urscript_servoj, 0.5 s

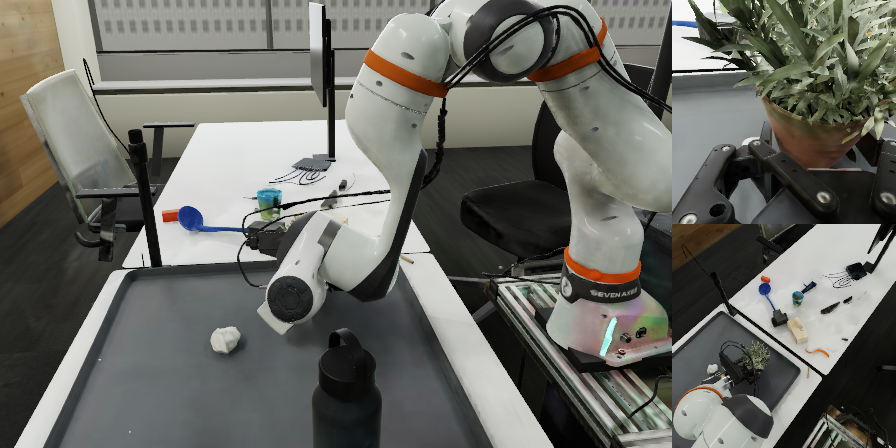R joints 8 36 -9 -120 -67 114 -28, 482 -218 37, -16 -89 -42, -99 16 3, 77. Camera 550 759 593, -11 -91 -40, -99 12 0
servoj([0.1416, 0.6311, -0.1588, -2.0892, -1.1693, 1.9814, -0.4823])
rq_move(32)

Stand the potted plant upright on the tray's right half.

servoj([0.1462, 0.6732, -0.1636, -2.0514, -1.1757, 1.9741, -0.4418])
rq_move(149)
